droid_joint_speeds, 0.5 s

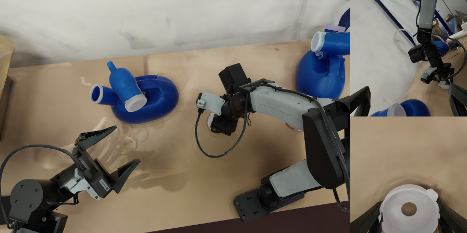R joints 1 88 42 -33 -11 -47, 271 -270 16, 19 19 -96, 76 -65 2, 62. L joints -36 72 20 64 41 30, 206 25 253, 22 -96 15, -75 -26 -61, 88. Camera 3 1 803, 38 -17 -91, -36 -93 3

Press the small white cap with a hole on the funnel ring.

[0.00, -0.14, 0.18, -0.32, 0.00, 0.00, 0.78, 0.00, 0.00, 0.00, 0.00, 0.00, 0.00, 0.10]
